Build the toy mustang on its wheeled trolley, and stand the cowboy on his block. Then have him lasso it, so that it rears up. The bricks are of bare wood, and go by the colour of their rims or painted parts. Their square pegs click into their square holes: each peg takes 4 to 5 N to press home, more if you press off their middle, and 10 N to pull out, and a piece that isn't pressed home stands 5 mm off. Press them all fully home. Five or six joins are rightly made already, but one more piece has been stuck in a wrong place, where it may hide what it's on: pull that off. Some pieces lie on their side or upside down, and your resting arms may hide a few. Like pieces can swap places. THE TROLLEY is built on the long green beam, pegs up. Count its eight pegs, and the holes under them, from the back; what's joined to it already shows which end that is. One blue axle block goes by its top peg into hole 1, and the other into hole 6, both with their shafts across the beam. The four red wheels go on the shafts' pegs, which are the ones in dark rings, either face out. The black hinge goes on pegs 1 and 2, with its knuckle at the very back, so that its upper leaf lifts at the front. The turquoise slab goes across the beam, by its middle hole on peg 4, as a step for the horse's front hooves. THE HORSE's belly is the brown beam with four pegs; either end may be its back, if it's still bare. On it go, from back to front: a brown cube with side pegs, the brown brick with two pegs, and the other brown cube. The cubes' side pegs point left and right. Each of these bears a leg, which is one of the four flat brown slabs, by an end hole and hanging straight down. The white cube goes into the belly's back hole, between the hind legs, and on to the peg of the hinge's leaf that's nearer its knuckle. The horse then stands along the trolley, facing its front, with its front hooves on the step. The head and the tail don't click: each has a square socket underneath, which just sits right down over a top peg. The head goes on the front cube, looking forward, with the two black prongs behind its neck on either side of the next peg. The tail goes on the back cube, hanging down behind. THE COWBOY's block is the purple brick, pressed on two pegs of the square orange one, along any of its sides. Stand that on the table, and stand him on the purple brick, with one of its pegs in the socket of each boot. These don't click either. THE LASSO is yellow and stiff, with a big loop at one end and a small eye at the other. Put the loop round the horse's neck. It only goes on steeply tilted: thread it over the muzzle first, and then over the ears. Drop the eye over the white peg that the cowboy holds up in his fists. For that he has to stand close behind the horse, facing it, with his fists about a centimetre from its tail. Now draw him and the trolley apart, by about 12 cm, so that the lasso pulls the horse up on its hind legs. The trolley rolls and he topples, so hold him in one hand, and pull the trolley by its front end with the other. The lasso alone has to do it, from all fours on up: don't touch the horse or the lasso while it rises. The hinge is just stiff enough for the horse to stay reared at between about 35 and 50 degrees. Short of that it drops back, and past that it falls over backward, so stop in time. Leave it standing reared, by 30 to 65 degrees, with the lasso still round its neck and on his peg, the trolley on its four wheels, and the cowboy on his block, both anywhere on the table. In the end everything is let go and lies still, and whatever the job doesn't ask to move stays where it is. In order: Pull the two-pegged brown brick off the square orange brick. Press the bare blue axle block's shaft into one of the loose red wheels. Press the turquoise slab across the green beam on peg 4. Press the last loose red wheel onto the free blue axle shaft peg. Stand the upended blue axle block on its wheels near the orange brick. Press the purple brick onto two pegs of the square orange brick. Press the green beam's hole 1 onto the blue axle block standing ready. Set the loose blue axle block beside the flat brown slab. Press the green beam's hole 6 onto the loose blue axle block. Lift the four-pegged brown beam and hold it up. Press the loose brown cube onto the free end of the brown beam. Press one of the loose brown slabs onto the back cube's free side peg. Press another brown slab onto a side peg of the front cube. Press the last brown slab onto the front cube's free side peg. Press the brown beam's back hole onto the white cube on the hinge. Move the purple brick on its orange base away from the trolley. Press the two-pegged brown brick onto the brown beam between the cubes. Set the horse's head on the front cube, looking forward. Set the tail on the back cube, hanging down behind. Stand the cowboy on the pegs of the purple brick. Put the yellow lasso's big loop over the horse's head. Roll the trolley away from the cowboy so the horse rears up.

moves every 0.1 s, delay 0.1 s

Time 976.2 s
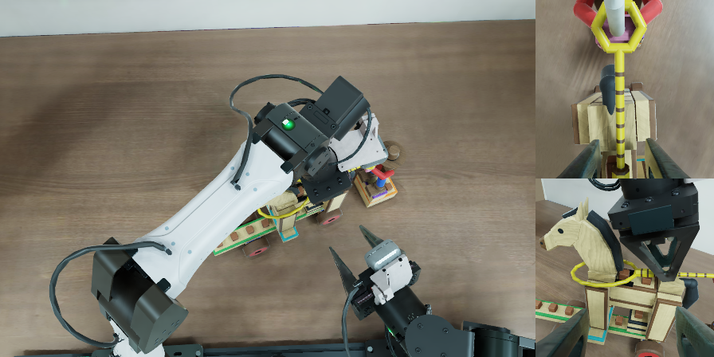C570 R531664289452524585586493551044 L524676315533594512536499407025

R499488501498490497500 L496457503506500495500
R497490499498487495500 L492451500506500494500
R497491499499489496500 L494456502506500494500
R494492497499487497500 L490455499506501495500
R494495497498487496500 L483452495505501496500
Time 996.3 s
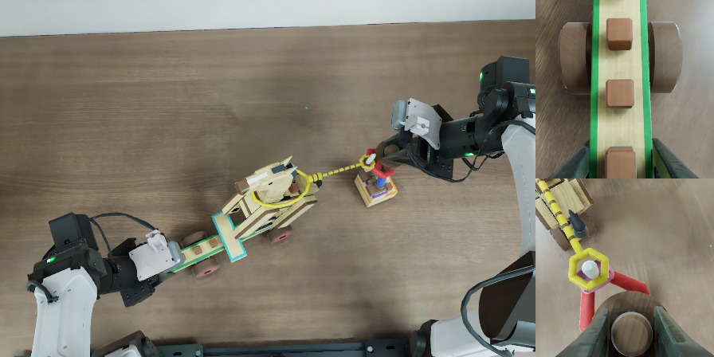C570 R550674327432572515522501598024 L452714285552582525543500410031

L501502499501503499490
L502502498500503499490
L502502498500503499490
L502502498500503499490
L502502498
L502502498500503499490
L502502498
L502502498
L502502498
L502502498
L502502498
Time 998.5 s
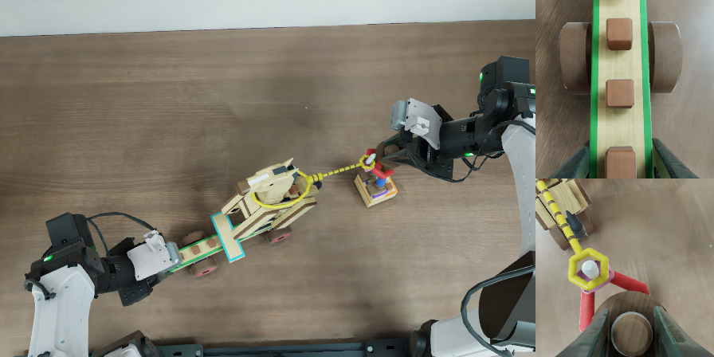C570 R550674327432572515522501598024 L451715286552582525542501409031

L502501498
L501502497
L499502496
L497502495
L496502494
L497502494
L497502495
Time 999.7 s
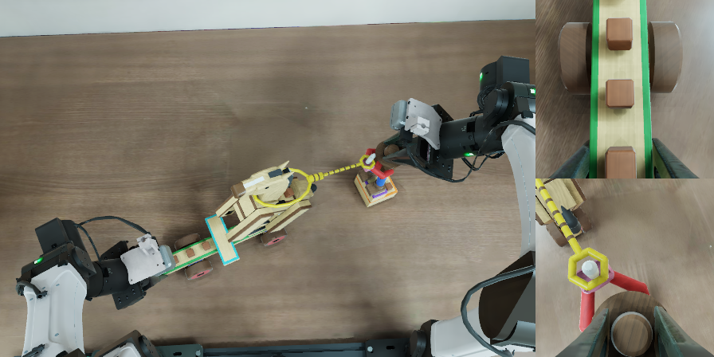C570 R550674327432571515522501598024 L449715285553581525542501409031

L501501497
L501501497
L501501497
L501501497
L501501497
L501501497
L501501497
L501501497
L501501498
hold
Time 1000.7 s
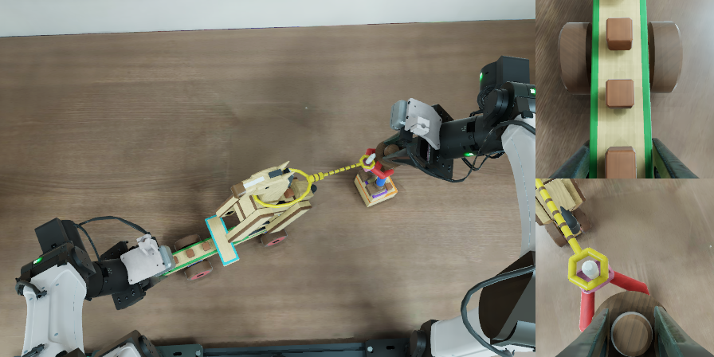C570 R550674327432571515522501598024 L449715284553581525542501409031

L501501498
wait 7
L498501498
L497501497
L495501497
L494501498
L494501499
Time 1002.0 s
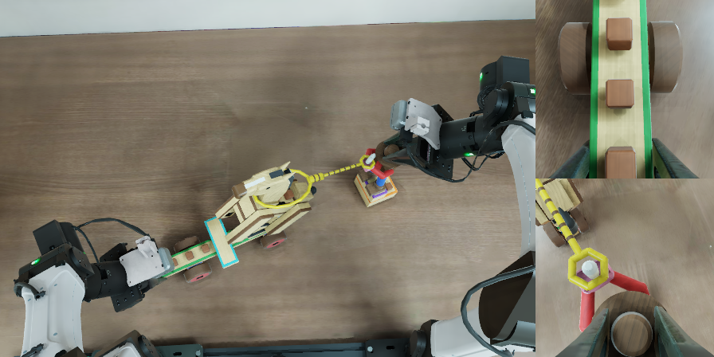C570 R550674327432571515522501598024 L448715283553581524541500409031

L494501499
L495501500
L496501500
L497501500
L497501500
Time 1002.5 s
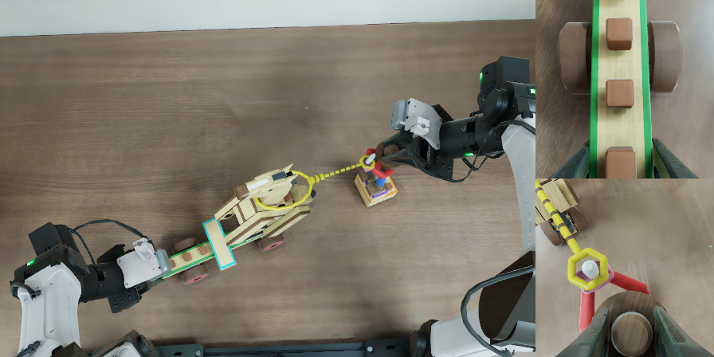C570 R550674327432571515522501598024 L447715283553581524540500409031

L497501501
L497501501
L497501501
L497501500
L497501500
L498501500
L498501501
L498501501
L498501500
L498501500
L498501501
L498501501
L498501501
L498501500
L498501500
L498501500
L498501500
L498501500
hold
L499500500499499500529
L499499500499499500529
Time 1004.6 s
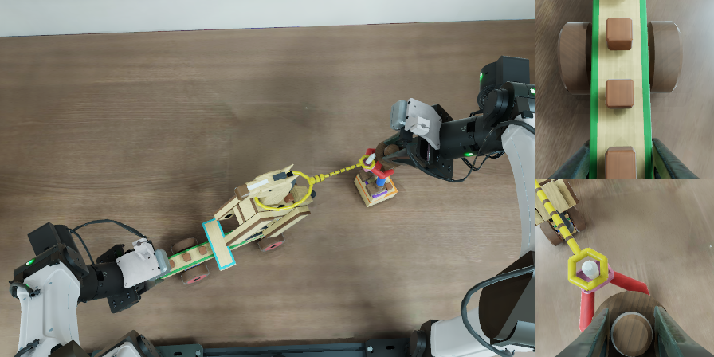C570 R550674327432571515522501598024 L447715283553581523540500408033

L499499501500499500524
L500497504
L500496504501496498500
L501496505501496498500
L499489503501496498500
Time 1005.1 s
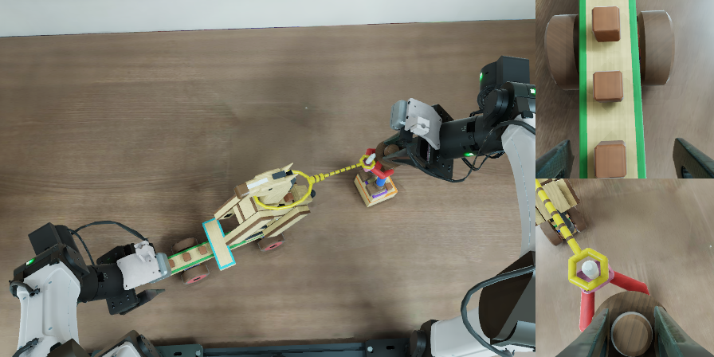C570 R550674327432571515522501598024 L447716282552583521537500407059

L498481502501497498500
L492469504503497499500
L487459508506496501500
L485453508506496501500
L485450507506497502500
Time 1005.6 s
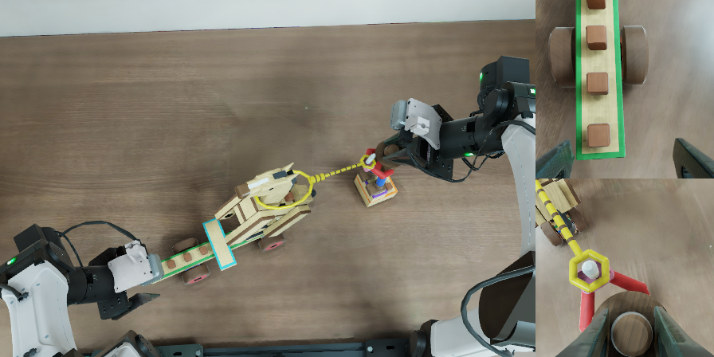C570 R550674327432571515522501598024 L446707278555581518538495407059

L488465508506497502500
L492481509507498502500
L496492507504497501500
L498493507503496500500
L498493507503496500500
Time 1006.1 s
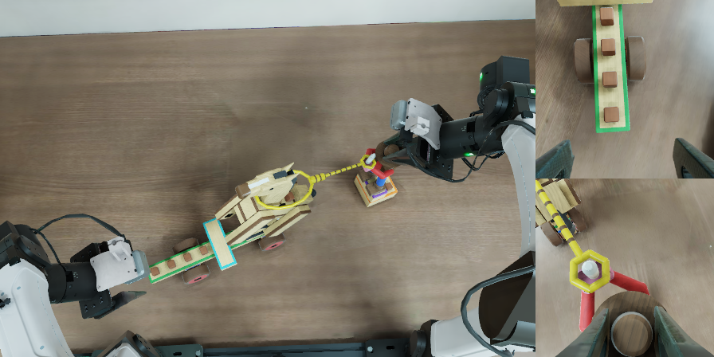C570 R550674327432571515522501598024 L443698279554582519536498407059

L498493507503495500500
L498493507503495500500
L498493507503495500500
L498493507503495500500
L498493507503495500500
L498493507503495500500
L498493507503495500500
L499493507502495499500
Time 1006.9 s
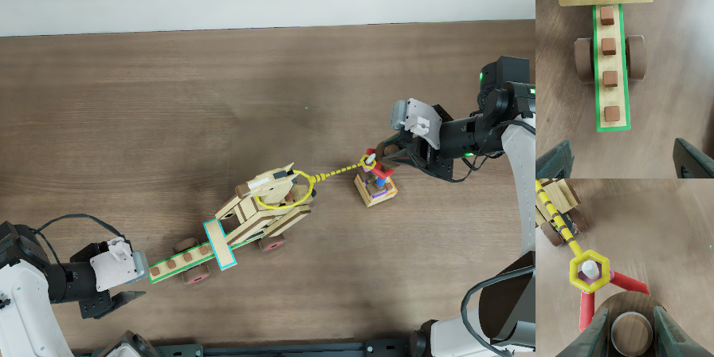C570 R550674327432571515522501598024 L443698279554582520536499407059

L500495506501496499500
L501497504501497498500
L501497504501498498500
L501498503
L501498503
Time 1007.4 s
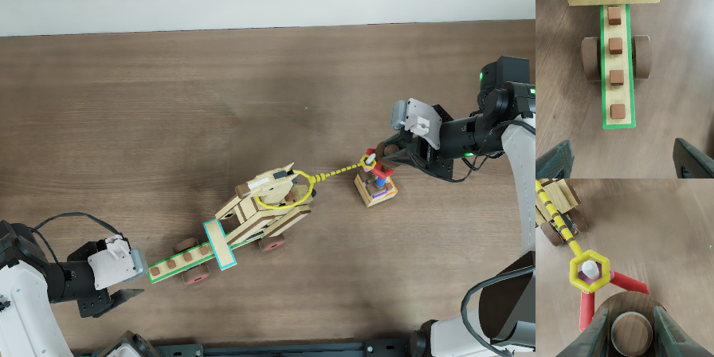C570 R550674327432571515522501598024 L442697279553582522538500408059

L502498503
L502498503
L502498503
L502498503
L502498503
L502498503
L502498503
L501498502
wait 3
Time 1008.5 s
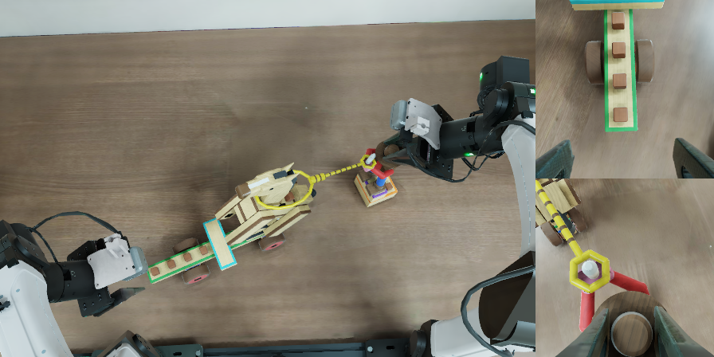C570 R550674327432571515522501598024 L442696280553581523539500408059

R500500500500500500514
R500500500500500500506
R500500500
hold
hold
hold
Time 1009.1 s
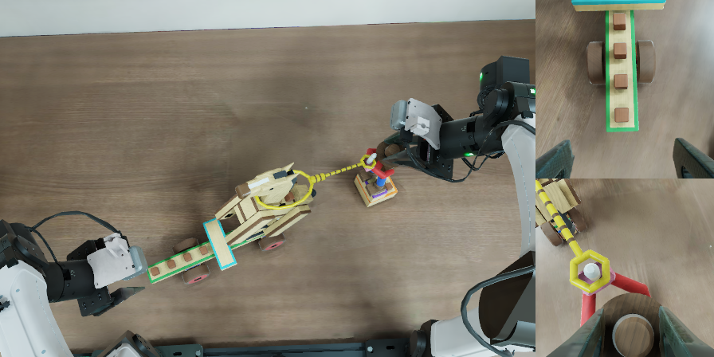C570 R550674327432571515522501598030 L442696280553581523539500408059

hold
R500500500500500500526
R500500500500500500526
R500500500500500500512
hold
hold
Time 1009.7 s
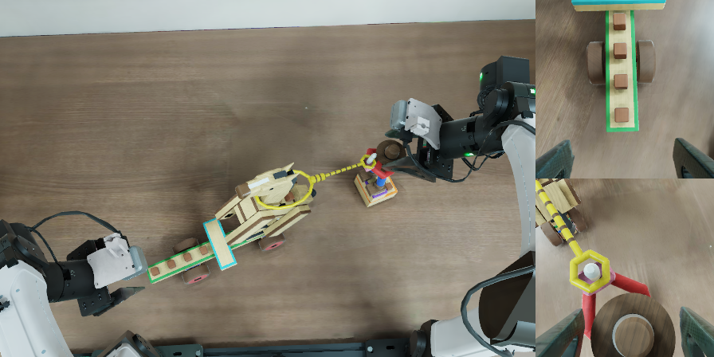C570 R550674327432571515522501598055 L442696280553581523539500408059

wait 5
R503491498500502501500
R506481496500504502500
R512471493502510505500
R515462491505516507500
R513465489505517509500
R509475487502515510500
R507487488499513511500
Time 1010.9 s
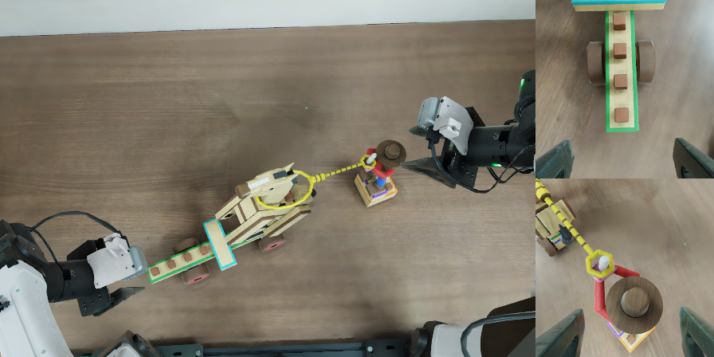C570 R556663323432567530536496593055 L442696280553581523539500408059

R508491490499513511500
R506492491500511510500
R503493492500509509500
R502495494500508508500
R503497495499507508500
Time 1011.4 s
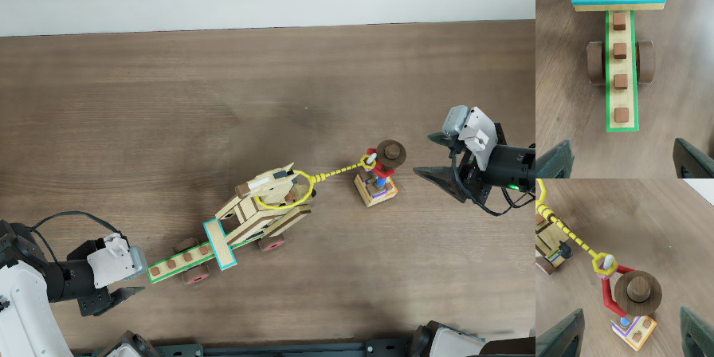C570 R560659319431559542550497587055 L442696280553581523539500408059

R503497494499507508500
R503497495499506507500
R501499497499505506500
R500500499499503504500
R499501500498502504500
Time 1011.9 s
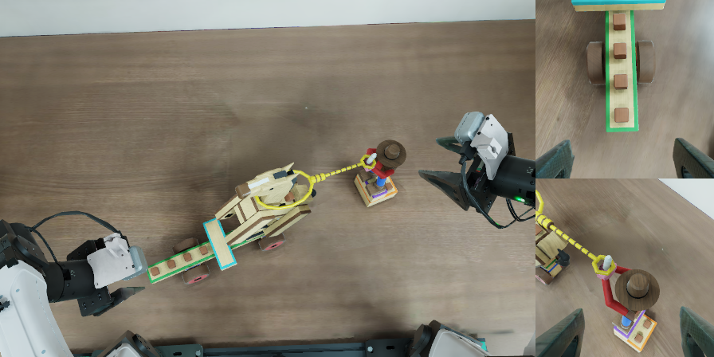C570 R561658317432555548556497582055 L442696280553581523539500408059

R499502500498501503500
R499502500498501503500
R500502500498501503500
R500502501498501503500
R499502501498501503500
R499502500498501502500
R499502500498501502500
R499502500498500502500
R499503500498500502500
R499503501498500502500
R499503501498500502500
R499503501498500502500
R499503501498500502500
R499503501498500502500
R499502501498500502500
R499502501
R500503501
R500503501
R500503501
R500503500
R500503500
R500503501
R500503501
R500503501
R500503500
R500503500
R500502500
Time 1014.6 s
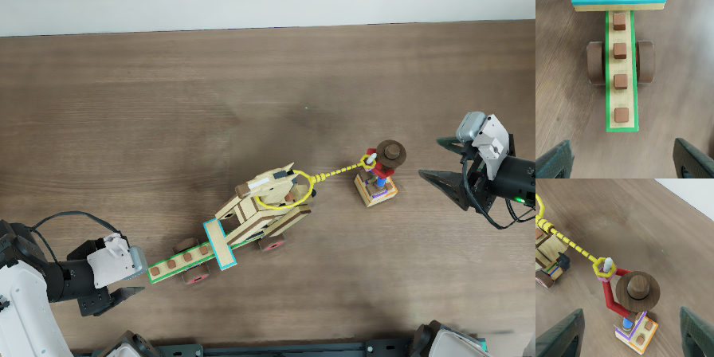C570 R561658317431554549557499582055 L442696280554581523539500408059

R500502500
R500502500
R500502500
R500502500
hold
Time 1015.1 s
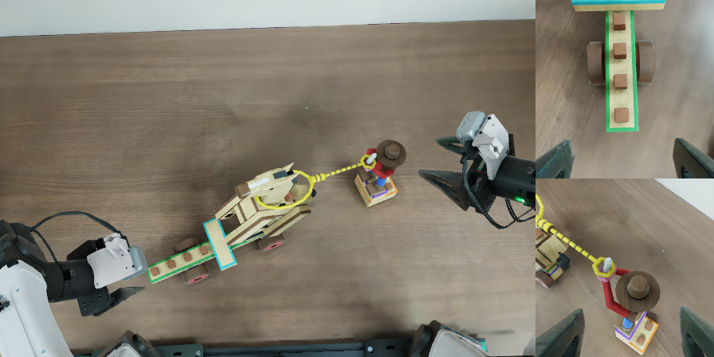C570 R561658317431554549557499582055 L442696280554581523539500408059

done
